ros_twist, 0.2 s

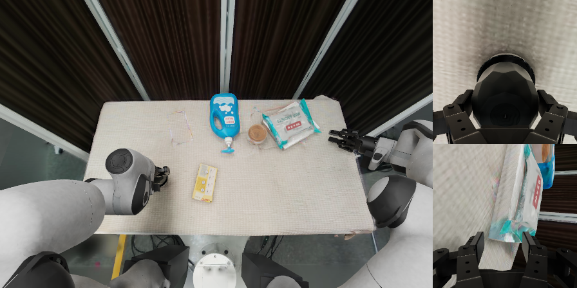R 628 -455 56, 41 81 -42, 19 37 91, 44. L 377 277 63, 12 1 -99, -28 96 -2, 69. Camera 205 12 908, 37 4 -93, 10 -99 0

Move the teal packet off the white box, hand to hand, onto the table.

right_twist: {linear: {x: 0.033, y: 0.052, z: -0.027}, angular: {x: 0.00, y: 0.00, z: 0.00}}
right_gripper: {position: 0.044}
left_twist: {linear: {x: -0.005, y: 0.003, z: -0.015}, angular: {x: 0.00, y: 0.00, z: 0.00}}
left_gripper: {position: 0.030}
